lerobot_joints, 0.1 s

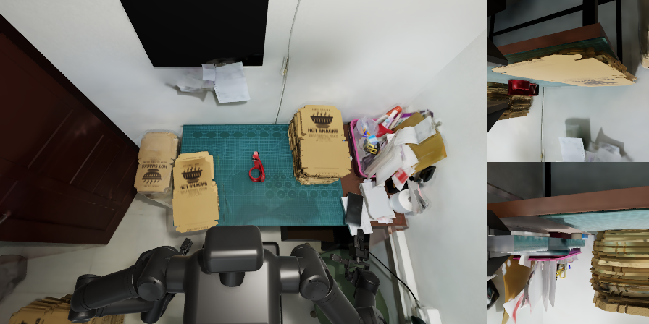R joints 48 -35 -19 -64 49 -24 -61, 144 -601 33, 97 -22 2, -2 0 100, 14. L joints 46 69 -56 -123 130 -46 -63, 100 237 68, 91 -39 -13, 13 -4 99, 40. Camera 65 -36 1237, 36 1 -93, 0 -100 -1
{"right_j1.pos": 48.1, "right_j2.pos": -35.2, "right_j3.pos": -18.7, "right_j4.pos": -64.3, "right_j5.pos": 49.5, "right_j6.pos": -23.9, "right_j7.pos": -60.5, "right_grip.pos": 13, "left_j1.pos": 46.0, "left_j2.pos": 69.0, "left_j3.pos": -56.4, "left_j4.pos": -122.5, "left_j5.pos": 129.9, "left_j6.pos": -46.3, "left_j7.pos": -63.2, "left_grip.pos": 38}

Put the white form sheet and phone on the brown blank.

{"right_j1.pos": 53.4, "right_j2.pos": -33.7, "right_j3.pos": -20.2, "right_j4.pos": -72.7, "right_j5.pos": 50.7, "right_j6.pos": -22.2, "right_j7.pos": -59.9, "right_grip.pos": 0, "left_j1.pos": 46.0, "left_j2.pos": 69.0, "left_j3.pos": -56.4, "left_j4.pos": -122.5, "left_j5.pos": 129.9, "left_j6.pos": -46.3, "left_j7.pos": -63.2, "left_grip.pos": 38}
